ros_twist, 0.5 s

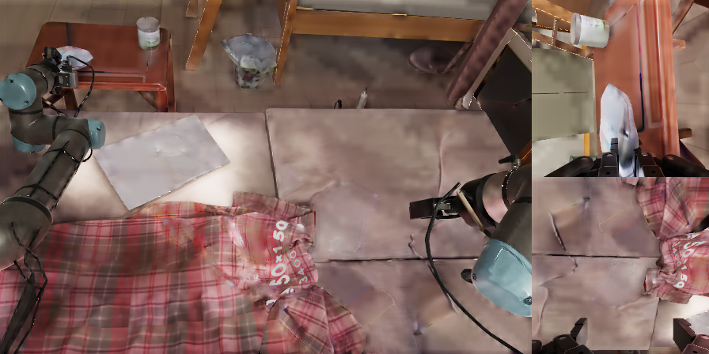R 376 -422 417, 47 1 -88, -3 100 0, 87. L 1082 386 155, 90 -6 -43, -43 3 -90, 16. Camera -7 1 993, 62 -17 -77, -10 -99 13

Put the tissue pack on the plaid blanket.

right_twist: {linear: {x: 0.000, y: 0.000, z: 0.000}, angular: {x: 0.00, y: 0.00, z: 0.00}}
right_gripper: {position: 0.087}
left_twist: {linear: {x: -0.037, y: -0.109, z: 0.012}, angular: {x: -0.04, y: 0.06, z: -0.02}}
left_gripper: {position: 0.000}
